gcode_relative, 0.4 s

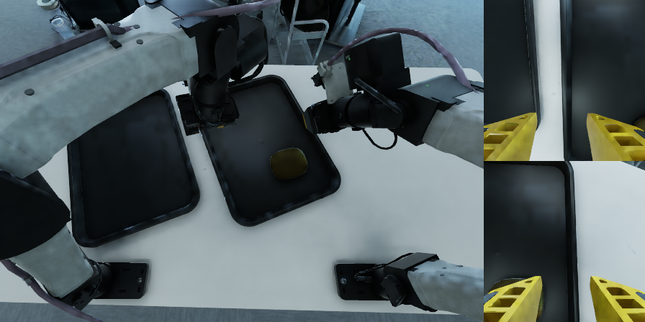R 357 -185 134, 54 14 -83, 35 -93 7, 43. L 313 77 153, 14 18 -97, 34 -93 -12, 44. Camera 60 0 548, 39 0 -92, 0 -100 0

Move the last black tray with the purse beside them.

T1 G91 G1 X0.0 Y-3.6 Z0.1 A-0.3 B-0.2 C-0.1 S43.7
T2 G91 G1 X1.2 Y-3.3 Z-0.1 A0.2 B0.0 C-0.3 S44.4
